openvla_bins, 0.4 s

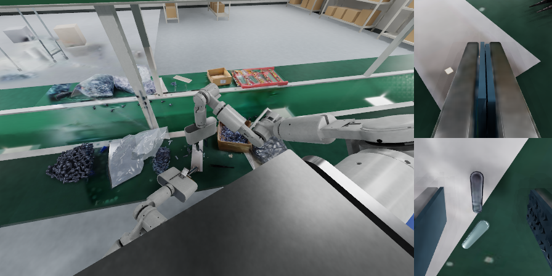R -29 50 798, 0 63 78, 85 -41 33, 44. L -61 163 736, 51 -27 81, 81 46 -36, 0. Base. Head -28 52. Camera 689, 0 -63 -78

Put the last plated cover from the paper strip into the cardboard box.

127 129 129 128 128 128 50 128 128 128 128 128 128 0 128 128 128 128 128
